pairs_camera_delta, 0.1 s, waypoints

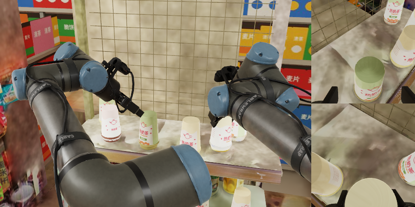R 219 62 1079, -21 61 77, 91 -17 38, 62. L -67 21 1087, 61 50 62, 52 34 -79, 88. Camera 883, 0 -92 -40

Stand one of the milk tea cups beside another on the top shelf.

R: position x=-24 y=+9 z=-16 rotation rx=+0.0 ry=-6.1 rz=-2.7 grip=-40 | L: position x=+0 y=+0 z=+0 rotation rx=+0.0 ry=-0.9 rz=-0.1
